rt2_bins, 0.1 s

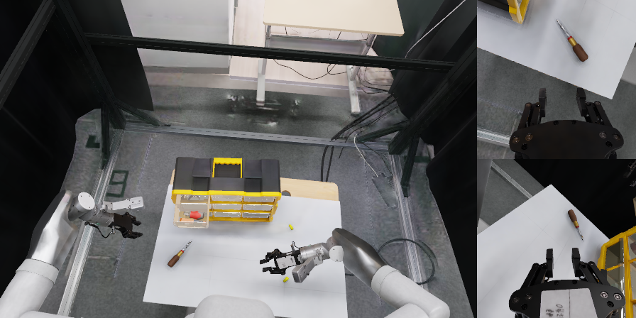R 277 -84 191, -27 90 -33, 72 42 56, 24. L 347 388 228, 6 -47 -88, -91 -40 15, 39. Camera 56 15 1346, 48 3 -87, 10 -99 2

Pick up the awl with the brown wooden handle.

0 127 129 127 129 131 128 167 125 125 125 127 129 131 110
